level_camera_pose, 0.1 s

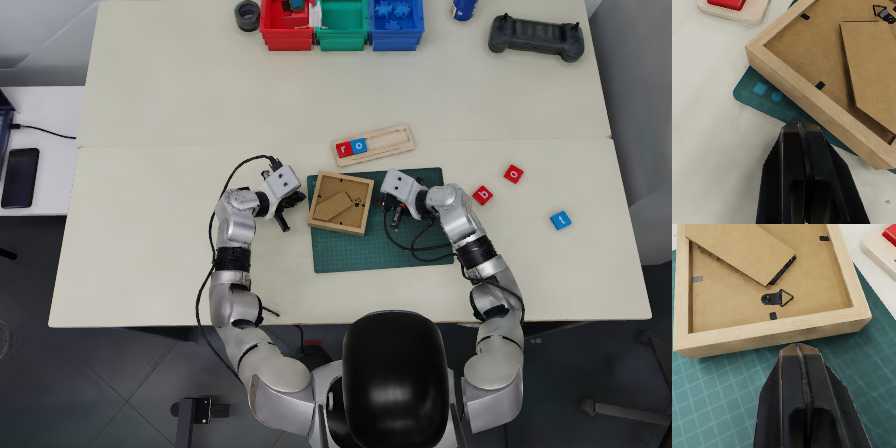R 75 966 359, -72 65 24, 34 3 94, 0. L -88 967 372, 67 65 36, 49 -2 -87, 0. Camera 1006, -1 95 31, 100 2 0
R519741340428565524534503594000 L478742343567565536549498413000

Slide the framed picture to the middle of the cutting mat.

R516744340428565525534502594000 L482744342567565537549499413000
